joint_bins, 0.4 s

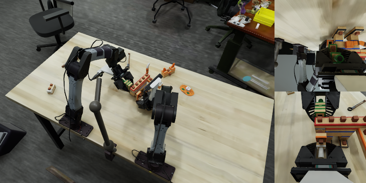R joints 17 101 41 12 -52 -42, 310 1 43, 16 87 -46, 98 -18 -1, 31. L joints -7 111 83 -67 43 -83, 323 79 85, -14 -66 -73, 98 -21 0, 31. Camera -382 -345 1064, 56 29 -78, 47 -88 0

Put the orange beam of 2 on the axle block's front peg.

128 128 128 128 126 127 1 129 129 129 127 129 130 0
